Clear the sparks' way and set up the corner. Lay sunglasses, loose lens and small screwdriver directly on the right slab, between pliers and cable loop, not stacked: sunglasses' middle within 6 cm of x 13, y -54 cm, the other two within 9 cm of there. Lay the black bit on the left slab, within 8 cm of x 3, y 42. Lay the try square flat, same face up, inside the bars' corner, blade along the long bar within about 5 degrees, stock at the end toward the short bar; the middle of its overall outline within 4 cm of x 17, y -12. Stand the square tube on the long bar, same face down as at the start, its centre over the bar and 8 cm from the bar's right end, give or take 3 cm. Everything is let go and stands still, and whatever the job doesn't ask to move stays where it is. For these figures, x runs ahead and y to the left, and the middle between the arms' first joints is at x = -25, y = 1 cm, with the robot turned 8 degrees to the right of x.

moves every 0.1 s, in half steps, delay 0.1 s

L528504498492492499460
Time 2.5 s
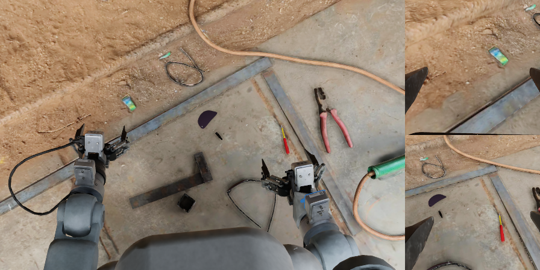C577 R545811312480560577597502523102e586732173 L435837334502557582600502496101e432759189

L554508496482484501460
L602504502474476496460e570524530
L618502506470470496460e590528548
L638502507468470493460
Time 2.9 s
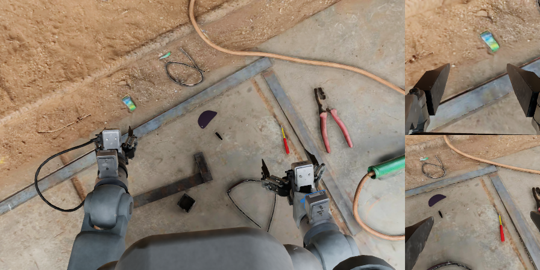C577 R545811312480560577597502523102e586732173 L449841332488572568599503514048e442763195

L636504505469468489471
L632508503469468487487e505528617
L628510504469472489500e478526645
L630508509469474487500
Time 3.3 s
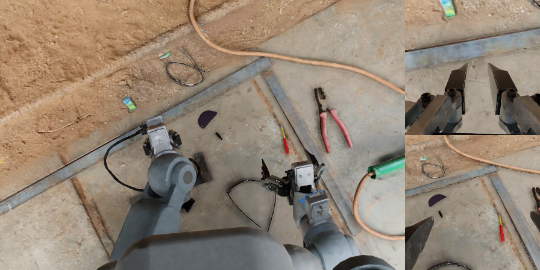C577 R545811312480560577597502523102e586732173 L475844330481588544592500539020e452767216

L626508508469472487500
L622510508471470486500e481480685
L614510509473472486500e478460691
L581508513481478490500
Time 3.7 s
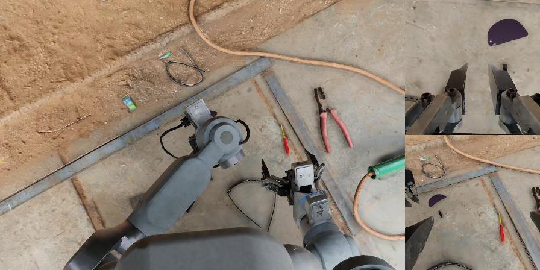C577 R545811312480560577597502523102e586732173 L503847329489598517580499560020e449765247

L557506513487482493500
L530506506492490497500e490466575
L501500512e493482536
L494500505
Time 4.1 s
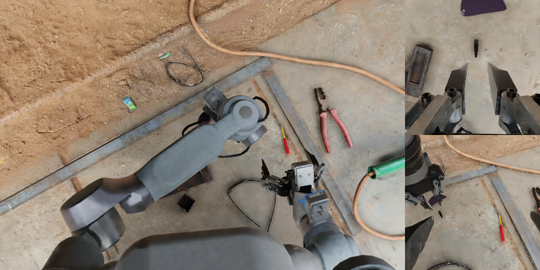C577 R545811312480560577597502523102e586732173 L511847330490599510575501566020e448759266

hold
hold
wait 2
L496528504
L493556507
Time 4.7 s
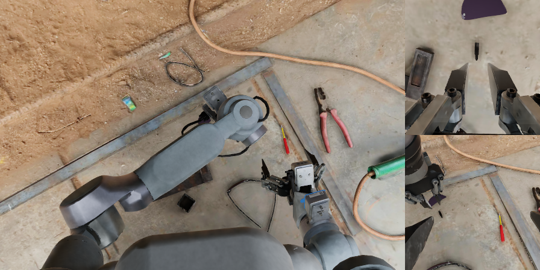C577 R545811312480560577597502523102e586732173 L510849331491599511575500566020e447757268

L488564505
L485554509
L487536509
L487524509
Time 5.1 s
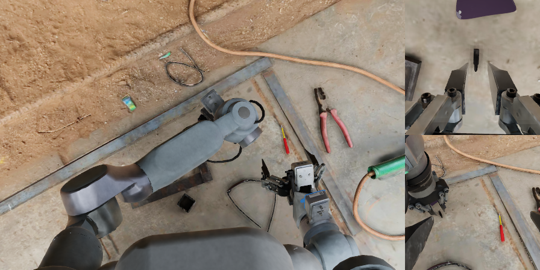C577 R545811312480560577597502523102e586732173 L509860331491599510575501566020e447755273

L498510504502500500479
L498502504502502502479
L500500500500502500488
L502500502500500500495
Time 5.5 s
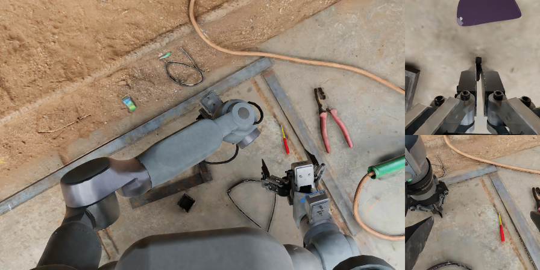C577 R545811312480560577597502523102e586732173 L508861332490599510575501566005e447753276

L500500500500500500495
L500500502500500500495
L502484500
L502466500
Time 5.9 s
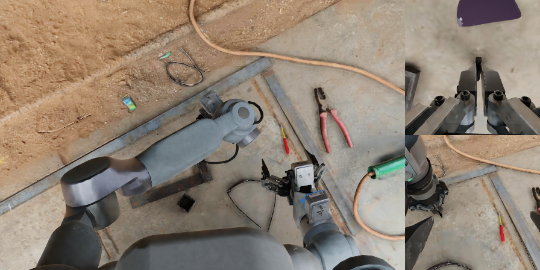C577 R545811312480560577597502523102e586732173 L508861332490599510575501566005e446752276

L504438502
L506422502
L510446505
L510480505
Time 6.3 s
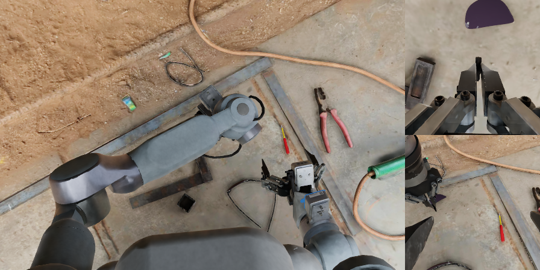C577 R545811312480560577597502523102e586732173 L508849332490599510575501566005e441751277

hold
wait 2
L473492486
L446484474
L413482455
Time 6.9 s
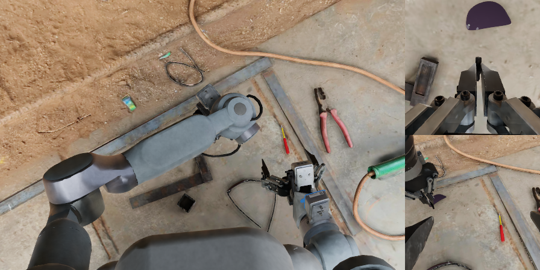C577 R545811312480560577597502523102e586732173 L502848330489599510575501566005e434750276

L402478444e380486468
L391486437e375478460
L393490439
L393496435
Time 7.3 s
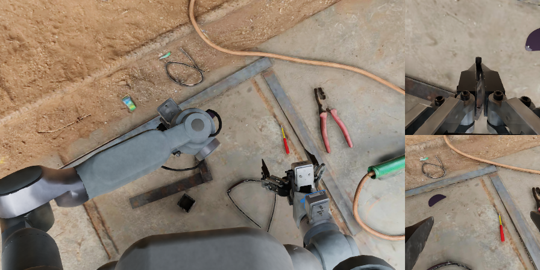C577 R545811312480560577597502523102e586732173 L479845320489599510575501567005e411747268

L393500433
L393498435
L391498435
L391498437
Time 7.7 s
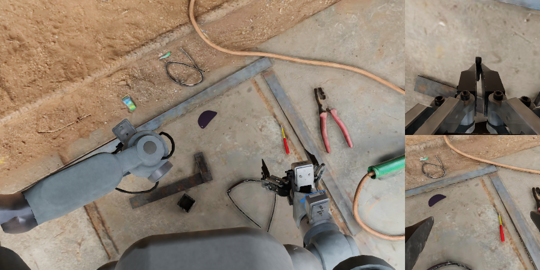C577 R545811312480560577597502523102e586732173 L455845308490599511575501566005e391739255

L391498435
L389498437
L387500437
L387500437
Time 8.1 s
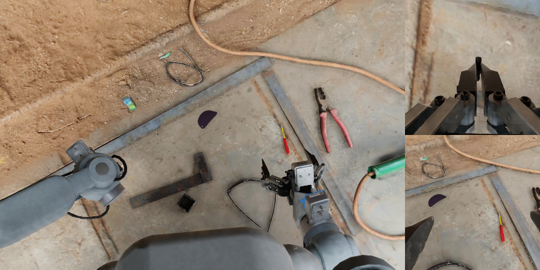C577 R545811312480560577597502523102e586732173 L431845296490599511575500566005e376726241

L387500437e452428426
L385500436e460426430
L383500436
L383502436
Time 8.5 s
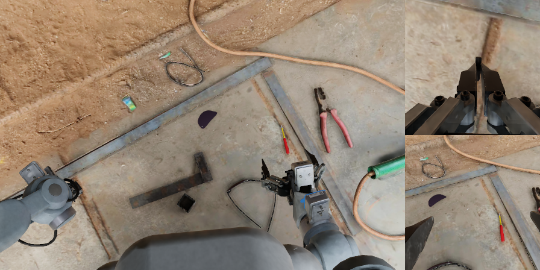C577 R545811312480560577597502523102e586732173 L408845284491599511575500566005e367711229

L383506436
L408532446
L433556458
L470566475
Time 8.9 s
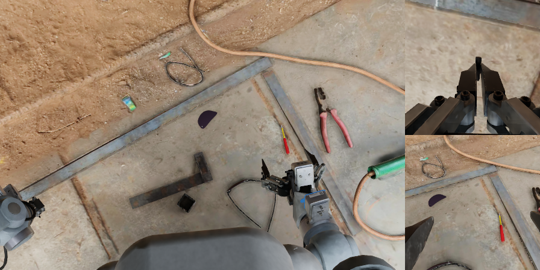C577 R545811312480560577597502523102e586732173 L390850276491599511575500566005e364703224

L487564485
L500546494
L498530494
L496514496500502500514
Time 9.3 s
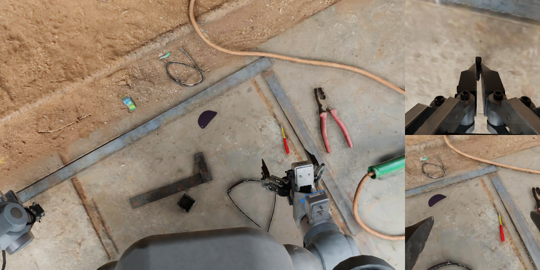C577 R545811312480560577597502523102e586732173 L388859275490599511575501566005e365709224

L502508494500502500514e503508490
L500504494500500500512e503506490
L502502496
hold
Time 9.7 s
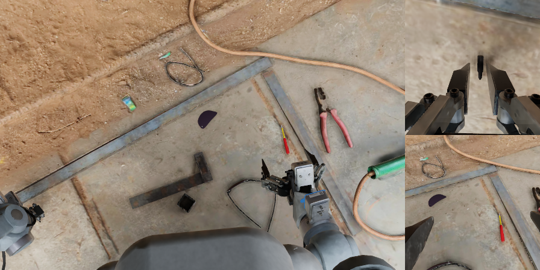C577 R545811312480560577597502523102e586732173 L388860274490599511575500566018e366710224

hold
L502502496
L502502496
L502500498
hold
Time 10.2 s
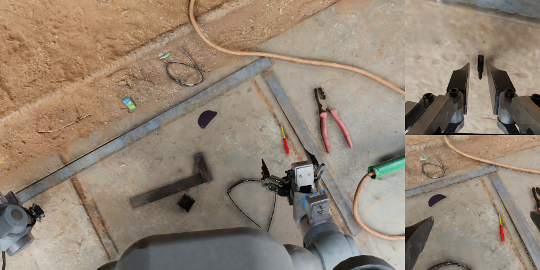C577 R545811312480560577597502523102e585733174 L388860274490599511575500566018e365709223

hold
R505522508486500497460 L502470500
R511542517470502494460 L502438500
R519556536459502489460 L515408487
R522566546449502486460e652552697 L534392475
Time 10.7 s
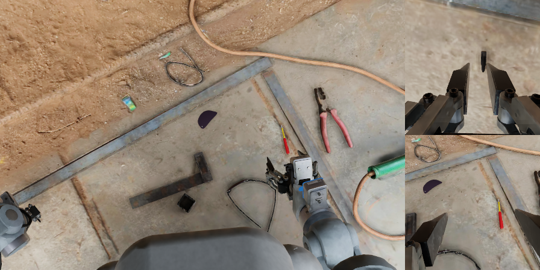C577 R547820313484576562597503522063e591738184 L387849273489599511575501566018e364702222

R526570554447502486460e738500800 L549414460
R535596539434496479471e729458862 L556442454
R556618533420494469486e666428899 L539474467
R587630535411496463500e603402914 L515492485
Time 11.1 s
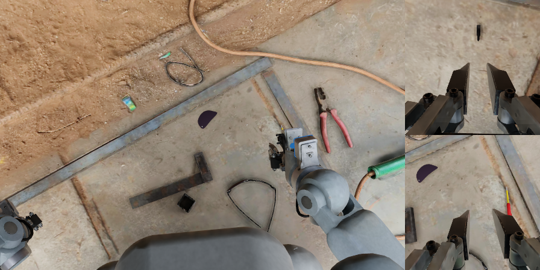C577 R540830321481589541597511521024e610742222 L395836266490599511575500566018e362691219

R615618539417498457500e551378883
R639600547428502454500e504362841
R638562549449506460500e494384740
R628530553473508468500e494410650
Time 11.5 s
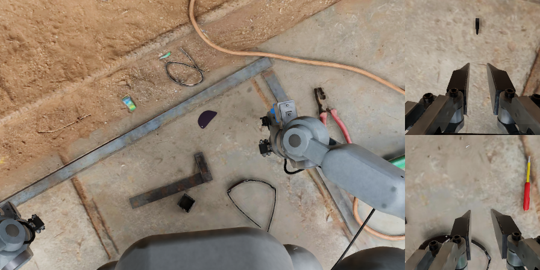C577 R543847320491600502597508522023e617734264 L396836266490599511575500566018e362690219

R592504550494504479500e501448564
R529500514500500494500
R500502496
hold
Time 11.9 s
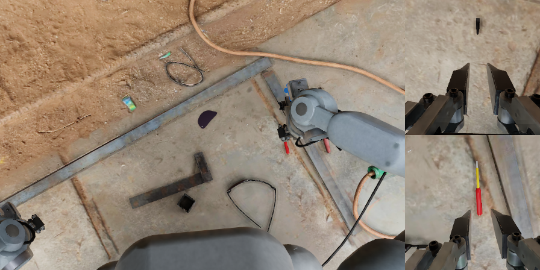C577 R555848327500600500598500520023e616726278 L395836266490599511575500566018e362690219

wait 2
R500530498
R500558498
R500566494
R504558496498500498500e473506530
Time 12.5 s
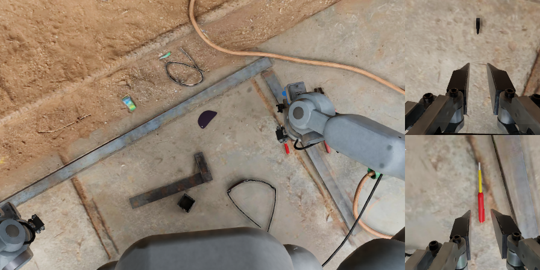C577 R555856327500600500598500521023e614728279 L395836266490599511575500566018e362690219

R504540500e479492536
R506524504
R504510504500498498478
R500504502500500500478
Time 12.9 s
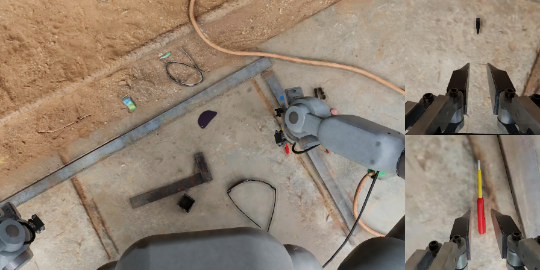C577 R555862327501600500598499521015e611728283 L395836266490599511575500566018e362690219

R498500502500500500486
R498500502500500500493
R498500502500500500493
R498500502500500500493
R498484502
R498466502
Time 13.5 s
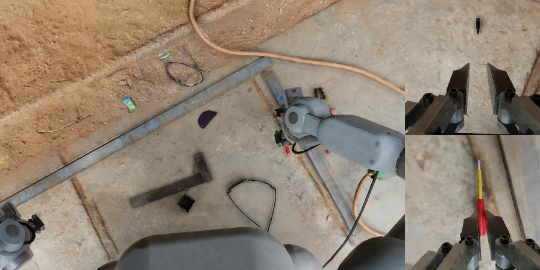C577 R555861326501600500598499521008e612726283 L395836266490599511575500566018e362690219

R498438502e523452514
R498422504e529440516
R499446508
R498480504
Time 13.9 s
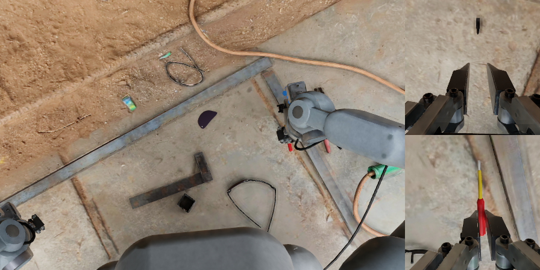C577 R555849327501600500598499520008e615720285 L395836266490599511575500566018e362690219

R500500496
hold
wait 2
R530492504500492500493
R559484511500484500493
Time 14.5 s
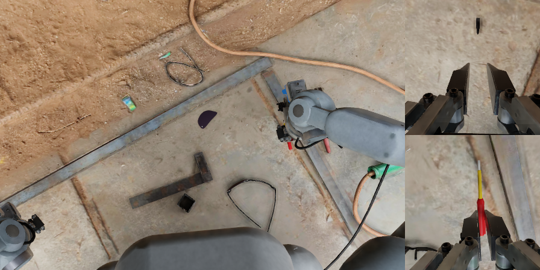C577 R556849327500600500597500524008e617717285 L395836266490599511575500566018e362690219

R601480522500476498493
R618480528500470500493e527414514
R638488531500468498493
R644494534500468496493
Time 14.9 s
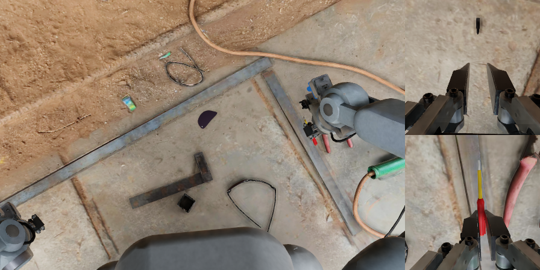C577 R577846331499600500590501544008e622707284 L395836266490599511575500566018e362690219

R638502529500470496493
R636504531502470496493
R605530523500478498493e488492521
R573556516500486498493e471518534
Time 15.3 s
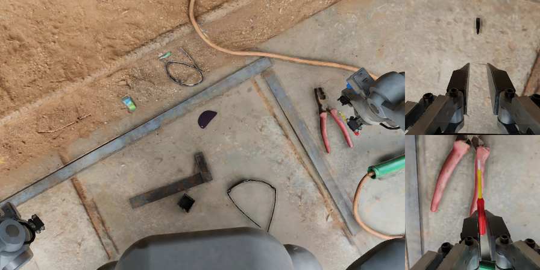C577 R601848336500600500579500561008e623701286 L395836266490599511575500566018e362690219

R533566509500492498493
R516562501
R504544498
R500528500
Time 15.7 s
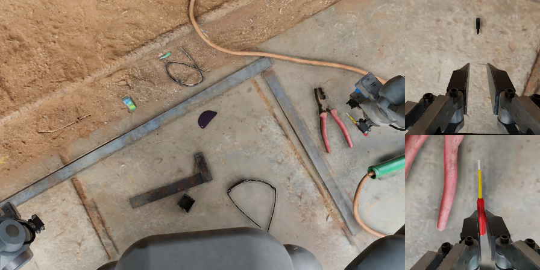C577 R605860337501600500577500564008e618706290 L395836266490599511575500566018e362690219

R500512504500500500514
R496504502500500500513
R496500504500500500511
R496500504
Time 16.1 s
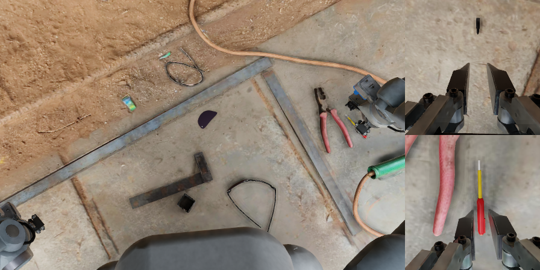C577 R606861337501600500577499564019e617708290 L395836266490599511575500566018e362690219

R496500504
R496500502
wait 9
R500468500
R500436500
R475412508502486500500
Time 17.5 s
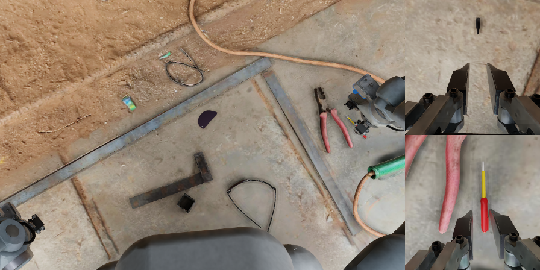C577 R605855337501600499577500564020e618704290 L395836265490599511575500566018e362690219

R441408507502472500500
R393444507502456504527
R375482508500444504527
R363504501498440502520e440494569
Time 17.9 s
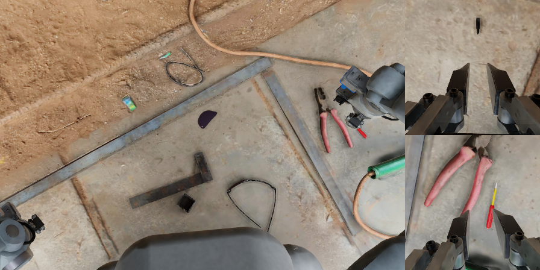C577 R588844338501600500555499583041e618696293 L395836265490599511575500566018e362690219

R367504505500440500506e430494573
R375504506500440500500
R375504504500440500500
R375504506500440500500
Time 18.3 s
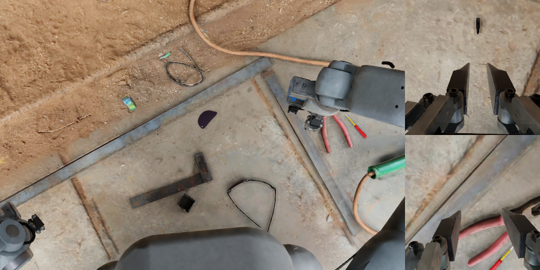C577 R562845340501600501515499599046e603696306 L395836265490599511575500566018e362690219

R373504504498440500500
R379504508500442500500
R381504512502442500500
R381506512500442500500
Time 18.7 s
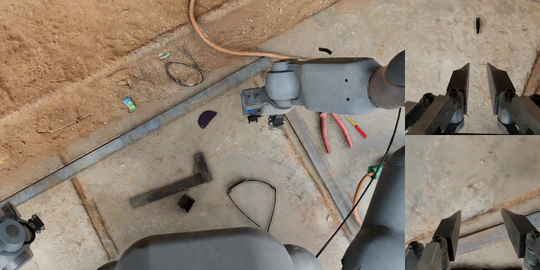C577 R535846340500600501473499596046e583697316 L395836265490599511575500566018e362690219

R379506512500440498500
R380504514502442498500
R380504514502442500500e405524508
R405504514502452500500e432530500
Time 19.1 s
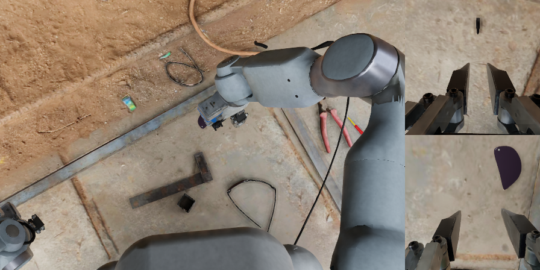C577 R510847341500600501434499575046e563699321 L395836265490599511575500566018e362690219

R419506509500464500500
R457504507500482500500
R489500507e494510498
R511502507e510508499
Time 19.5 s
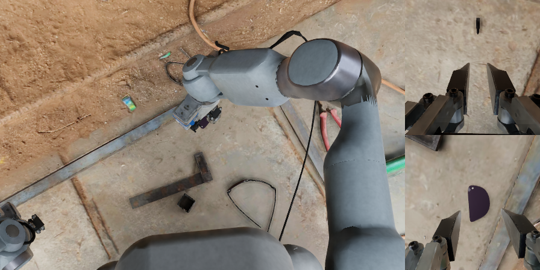C577 R499848342499600501423499564046e553702321 L395836265490599511575500566018e362690219

R506500504
hold
R504500504
R504500504
R504500502
R504500502
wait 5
R502528502
R500554504
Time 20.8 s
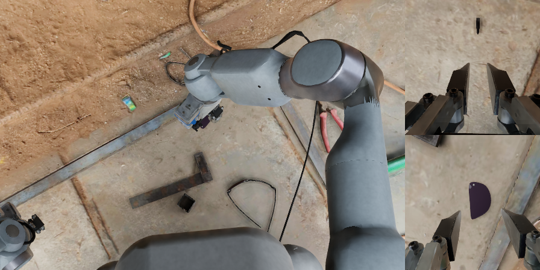C577 R500849343499600501423499564046e554705320 L395836265490599511575500566018e362690219

R498564498
R500558500e496568476
R502542502e508556479
R498528498
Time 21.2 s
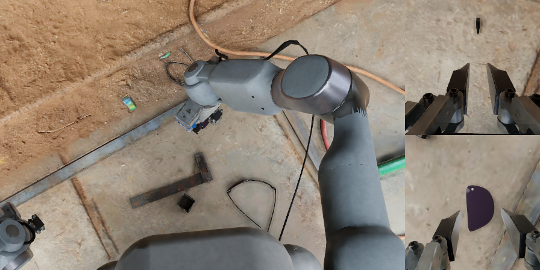C577 R500860343500600501423499564046e552714317 L395836265490599511575500566018e362690219

R498510500500500500460
R498502502500498500460
R494500500500498500464
R498500500500500500469
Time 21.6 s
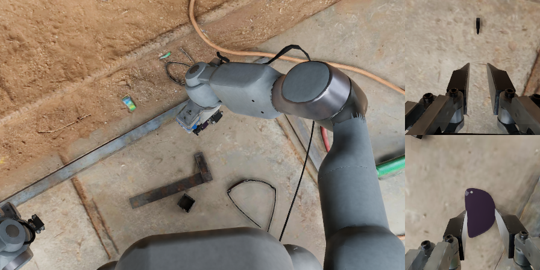C577 R500862343499600501423499564032e552717316 L395836265490599511575500566018e362690219

R498500500500500500469
R498500498500500500469
R500484498
R500466498
R498440502e541472509
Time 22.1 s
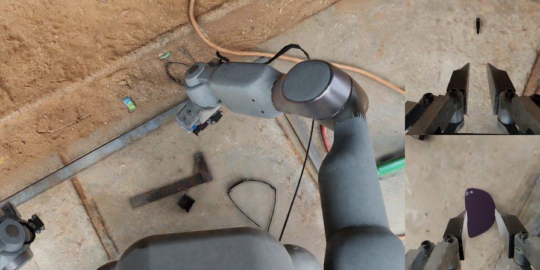C577 R500859343500600501423499564032e554715317 L395836265490599511575500566018e362690219

R496422502e551466510
R490448497
R488480497
R496500496
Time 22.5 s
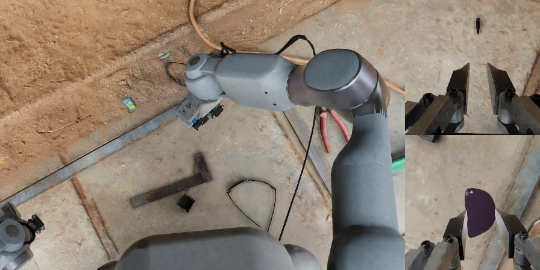C577 R499849343499600501423499564032e560710318 L395836265490599511575500566018e362690219

hold
hold
R532492507500504500490
R563484513500506500490
R604480527500512500490
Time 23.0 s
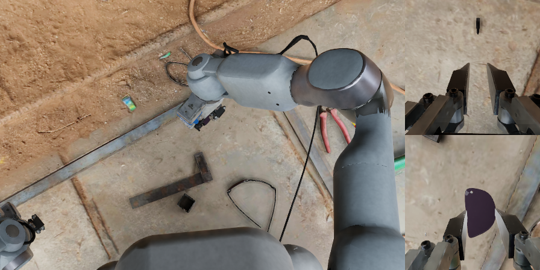C577 R506848344500600500425499566032e566709318 L395836265490599511575500566018e362690219

R620480528500512500490
R634488529500514498490e602486476
R632494529500514500490e597494470
R628500525500516502490
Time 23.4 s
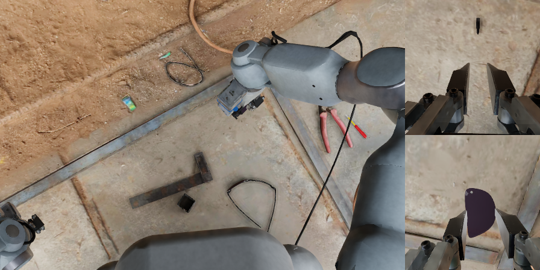C577 R532845350500600500431500572032e583705315 L395836265490599511575500566018e362690219

R630500529500514500490
R634500531500514500490
R638498535502516500490
R642500534502516498490e557502465
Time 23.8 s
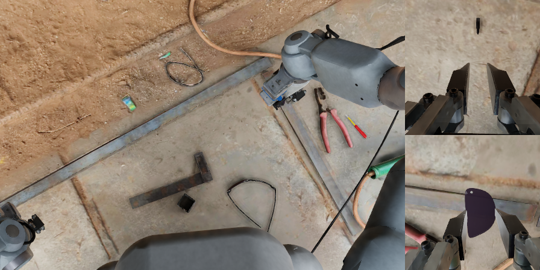C577 R558846356499600500439499579032e596704309 L395836265490599511575500566018e362690219

R638500533500514498490e549510464
R634502531500516500490
R636502533500516500490
R610528527500514500490
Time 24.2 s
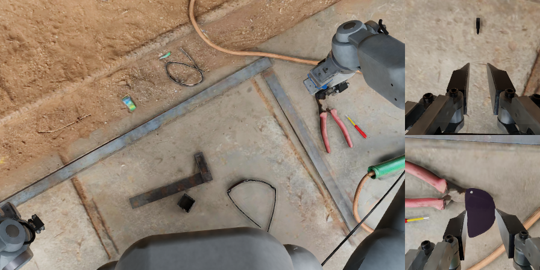C577 R584846361499600500446500584032e603706304 L395836265490599511575500566018e362690219

R582554523502510498490
R538570507
R514568501
R502548500
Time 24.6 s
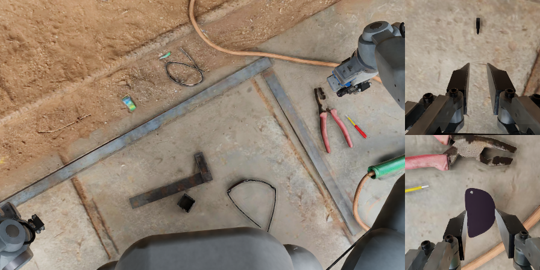C577 R595857364500600501450500586032e599714303 L395836265490599511575500566018e362690219

R500530502
R502512504500502500514
R498504502500502502512
R496502502500500502510
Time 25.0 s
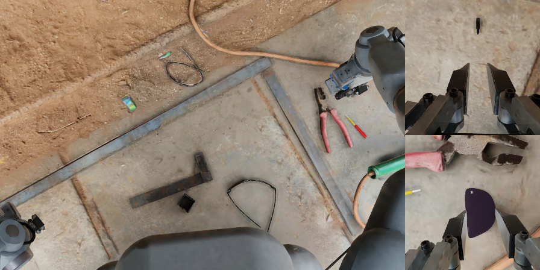C577 R595861364500600500450500587040e595719303 L395836265490599511575500566018e362690219

R496500502
R496500502
R496500502
R496500502
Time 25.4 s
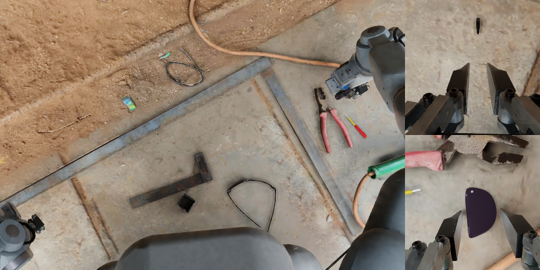C577 R595861364500600500450500587042e595719303 L395836265490599511575500566018e362690219

R496500502
R494500500
R494502500
R494500502
R496500502
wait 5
R498468502
R498436502
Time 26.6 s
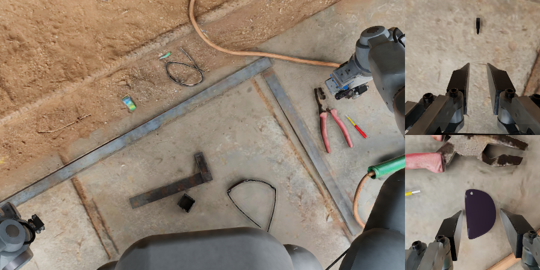C577 R594860364500600500450500587042e597716303 L395836265490599511575500566018e362690219

R479410488502512500500
R448408470500524500500
R396446443498538504500
R371482435500550504500
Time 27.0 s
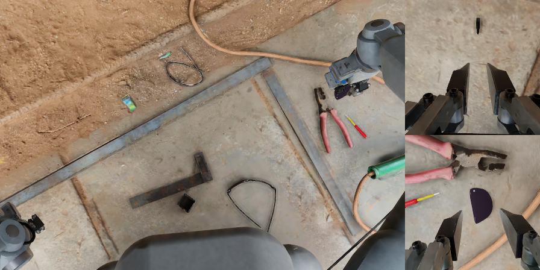C577 R587844360501600502468499595042e608706300 L395836265490599511575500566018e362690219

R368504421498554504500e516526475
R374506421498554502500e510540475
R374506423500554504500
R372504425500554504500
